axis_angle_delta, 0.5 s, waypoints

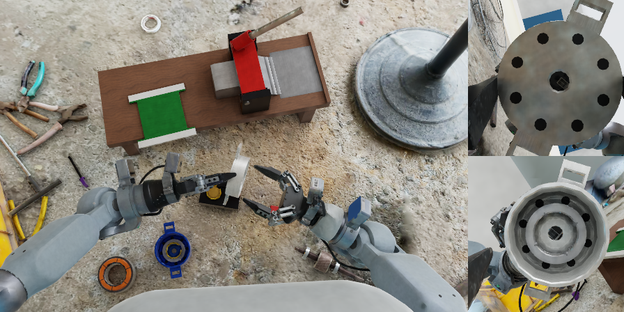R 334 -36 263, 45 87 21, 81 -30 -51, 100. L 349 -9 269, 17 -98 13, -24 9 97, 86. Camera 104 7 1197, 29 -2 -96, -5 -100 0

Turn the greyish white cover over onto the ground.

right position: 1.0 1.9 0.6; rotation: 0.58 -0.81 0.05 0.2; gripper: 10.1
left position: 0.0 0.0 0.0; rotation: -0.98 0.17 -0.09 0.1; gripper: 4.5
